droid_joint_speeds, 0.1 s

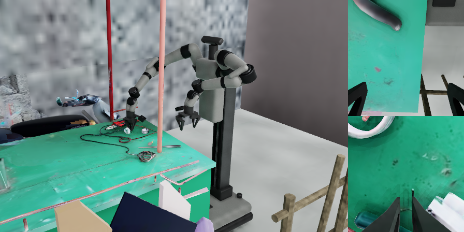R joints -58 41 -77 -69 -19 -10 -56, 467 -254 20, -1 -1 -100, 84 53 -1, 12. L joints -54 72 -74 -142 -7 59 -57, 310 172 141, 3 0 -100, -100 1 -3, 89. Camera 1312 1494 817, -53 -78 -34, -83 56 0

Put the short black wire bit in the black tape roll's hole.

[0.00, 0.00, 0.00, 0.00, 0.00, 0.00, 0.00, 0.86, 0.00, 0.00, 0.00, 0.00, 0.00, 0.00, 0.00, 0.01]
